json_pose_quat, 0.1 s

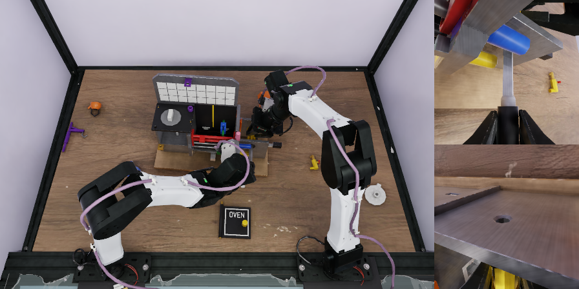R 396 -94 89, 5 44 -90, -10 -89 -44, 19. L 276 -78 90, 63 -54 -56, -4 -75 66, 17. Camera -178 25 979, 51 -1 -86, 0 -100 1
{"right": {"position": [0.396, -0.094, 0.089], "rotation": [0.225, -0.973, 0.053, -0.014], "gripper": 0.019}, "left": {"position": [0.276, -0.078, 0.090], "rotation": [0.341, 0.879, 0.098, 0.318], "gripper": 0.017}}

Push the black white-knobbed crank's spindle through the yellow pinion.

{"right": {"position": [0.401, -0.100, 0.091], "rotation": [0.220, -0.974, 0.055, -0.023], "gripper": 0.017}, "left": {"position": [0.278, -0.078, 0.090], "rotation": [0.340, 0.879, 0.097, 0.320], "gripper": 0.000}}
